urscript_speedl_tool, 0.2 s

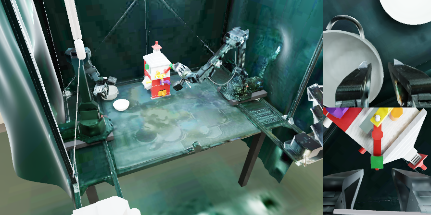R 89 696 1265, -54 17 82, -61 -76 -24, 41. L -356 890 1244, 28 96 7, -11 10 -99, 25. Camera 936, 0 62 78, 100 0 0

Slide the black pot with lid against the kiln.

speedl(in_tool([0.000, 0.000, 0.000, 0.00, 0.00, 0.00]), a=5) # right
rq_move(62) # right
speedl(in_tool([0.000, 0.000, 0.000, 0.00, 0.00, 0.00]), a=5) # left
rq_move(142) # left
